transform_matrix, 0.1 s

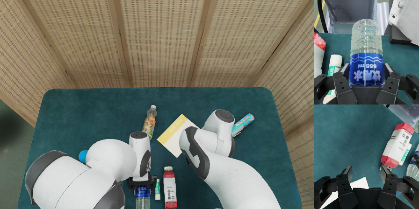R 285 -126 152, -24 18 -95, -51 81 28, 54. L 146 110 47, -56 -3 -83, -10 100 2, 61. Camera 38 29 1158, 46 3 -89, 5 -100 -1
right matrix: -0.823 -0.514 -0.241 0.285 -0.558 0.810 0.179 -0.126 0.103 0.282 -0.954 0.152; gripper: 0.054
left matrix: -0.821 -0.095 -0.563 0.146 -0.091 0.995 -0.035 0.110 0.564 0.023 -0.826 0.047; gripper: 0.061

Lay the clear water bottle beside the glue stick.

right matrix: -0.823 -0.514 -0.241 0.285 -0.558 0.810 0.180 -0.126 0.102 0.283 -0.954 0.152
left matrix: -0.829 -0.097 -0.550 0.149 -0.081 0.995 -0.053 0.104 0.553 0.001 -0.833 0.044; gripper: 0.021
